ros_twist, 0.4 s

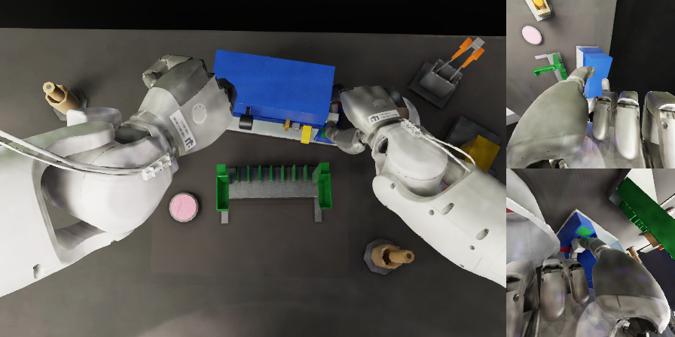R 533 -113 49, 13 31 -94, -97 22 -6, 12, tips -48 -77 196, -46 -95 195, -29 -70 100, -9 -76 95, 9 -85 85. L 492 96 265, 50 19 -84, 67 -70 24, 26, tips -46 79 194, -43 112 193, -23 78 97, -4 79 90, 17 85 83. Camera 302 11 866, 16 1 -99, 4 -100 -1

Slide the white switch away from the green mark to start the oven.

right_twist: {linear: {x: 0.014, y: -0.002, z: 0.000}, angular: {x: 0.00, y: 0.00, z: 0.00}}
right_gripper: {position: 0.000}
right_thumb: {thumb_x: 0.000, thumb_y: 0.000, thumb_z: 0.000}
right_index: {index_x: 0.000, index_y: 0.000, index_z: 0.000}
right_middle: {middle_x: 0.000, middle_y: 0.000, middle_z: 0.000}
right_ring: {ring_x: 0.000, ring_y: 0.000, ring_z: 0.000}
right_little: {little_x: 0.000, little_y: 0.000, little_z: 0.000}
left_twist: {linear: {x: 0.000, y: 0.000, z: 0.000}, angular: {x: 0.00, y: 0.00, z: 0.00}}
left_gripper: {position: 0.028}
left_thumb: {thumb_x: 0.000, thumb_y: 0.000, thumb_z: 0.000}
left_index: {index_x: 0.000, index_y: 0.000, index_z: 0.000}
left_middle: {middle_x: 0.000, middle_y: 0.000, middle_z: 0.000}
left_ring: {ring_x: 0.000, ring_y: 0.000, ring_z: 0.000}
left_little: {little_x: 0.000, little_y: 0.000, little_z: 0.000}
